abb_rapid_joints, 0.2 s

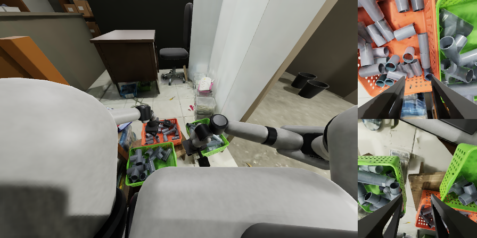R joints -34 45 -66 -132 -63 -39 -88, 317 -21 193, 16 -5 -99, -34 94 -11, 45. L joints -47 55 -68 -107 -10 41 -57, 457 215 158, 1 0 -100, -100 -1 -1, 42. Torso joints 200. Base. Camera 64 60 700, 69 -1 -72, 0 -100 1
T_ROB_R: MoveAbsJ [-33.6,45.2,-66.2,-131.5,-63.2,-38.8,-87.9], vmax, fine, tool0;
T_ROB_R: g_MoveTo 45.0;
T_ROB_L: MoveAbsJ [-46.9,54.9,-67.5,-106.6,-10.0,41.3,-57.4], vmax, fine, tool0;
T_ROB_L: g_MoveTo 41.6;
Set_torso [200.0];
Set_base [0.0,0.0,0.0];

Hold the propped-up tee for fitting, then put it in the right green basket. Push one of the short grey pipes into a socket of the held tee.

T_ROB_R: MoveAbsJ [-36.7,42.9,-69.3,-129.8,-64.8,-37.2,-86.4], vmax, fine, tool0;
T_ROB_R: g_MoveTo 46.1;
T_ROB_L: MoveAbsJ [-46.1,53.3,-66.6,-103.6,-10.9,39.8,-57.7], vmax, fine, tool0;
T_ROB_L: g_MoveTo 42.2;
Set_base [-0.1,0.0,0.0];
